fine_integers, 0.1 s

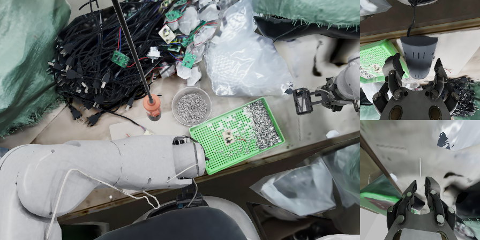R 318 -510 60, 0 0 -100, 99 -14 0, 20. L 252 -51 50, 0 0 -100, 15 99 0, 82. Camera 217 -43 1054, 16 -5 -99, -28 -96 0
31776,-51033,6039,-23742,-20523,22,2042,25237,-5054,4991,-2371,-31307,7,8185

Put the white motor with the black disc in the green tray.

31738,-50209,3981,-23504,-20823,-2,2024,25246,-5069,4996,-2358,-31310,9,8228
